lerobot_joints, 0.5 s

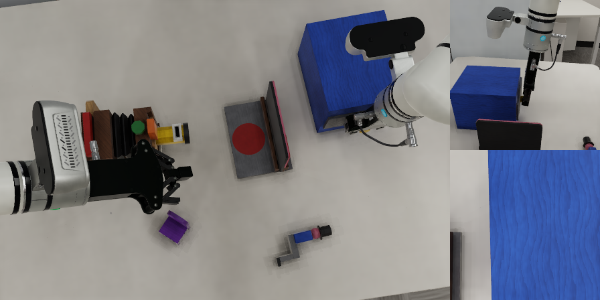R joints 49 87 -131 -66 -117 -70 216, 401 -239 69, 13 0 -99, 4 -100 0, 38. L joints -35 -73 135 79 41 48 -90, 332 55 211, 7 -84 -53, -100 -9 1, 0. Camera 168 24 921, 26 -4 -97, -14 -99 0
{"right_j1.pos": 49.3, "right_j2.pos": 87.3, "right_j3.pos": -130.6, "right_j4.pos": -65.8, "right_j5.pos": -116.7, "right_j6.pos": -70.3, "right_j7.pos": 215.7, "right_grip.pos": 64, "left_j1.pos": -34.9, "left_j2.pos": -72.7, "left_j3.pos": 134.9, "left_j4.pos": 78.7, "left_j5.pos": 41.2, "left_j6.pos": 48.2, "left_j7.pos": -89.5, "left_grip.pos": 0}

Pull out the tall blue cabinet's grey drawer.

{"right_j1.pos": 49.3, "right_j2.pos": 88.1, "right_j3.pos": -130.9, "right_j4.pos": -64.4, "right_j5.pos": -116.9, "right_j6.pos": -69.5, "right_j7.pos": 214.8, "right_grip.pos": 0, "left_j1.pos": -34.9, "left_j2.pos": -72.7, "left_j3.pos": 134.9, "left_j4.pos": 78.7, "left_j5.pos": 41.2, "left_j6.pos": 48.2, "left_j7.pos": -89.5, "left_grip.pos": 0}
